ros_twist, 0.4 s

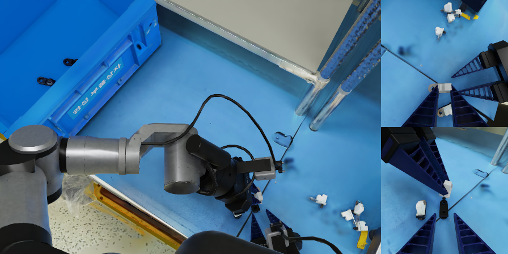R 259 -93 44, 71 51 -48, 59 -81 1, 33. L 292 -70 79, 6 -67 -74, -91 -35 24, 21. Camera 121 34 1132, 25 9 -96, 32 -95 0

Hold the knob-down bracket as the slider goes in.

right_twist: {linear: {x: -0.001, y: -0.001, z: -0.001}, angular: {x: 0.01, y: 0.02, z: 0.01}}
right_gripper: {position: 0.033}
left_twist: {linear: {x: 0.000, y: 0.000, z: 0.001}, angular: {x: 0.00, y: 0.00, z: 0.00}}
left_gripper: {position: 0.000}
